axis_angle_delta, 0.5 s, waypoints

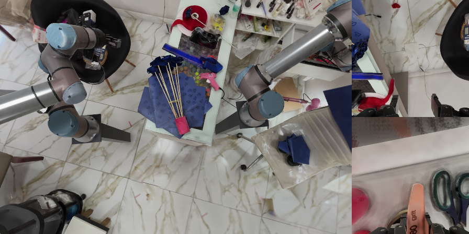R 380 -998 -138, 0 0 -100, 50 86 0, 28. L 368 219 265, 50 -29 -82, 50 86 0, 53. Camera -165 -27 1014, 18 -1 -98, -9 -100 -1

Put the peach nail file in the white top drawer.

right position: 0.0 -0.1 -0.5; rotation: 0.28 -0.31 -0.91 0.2; gripper: 4.6
left position: 0.0 0.0 0.0; gripper: 5.3
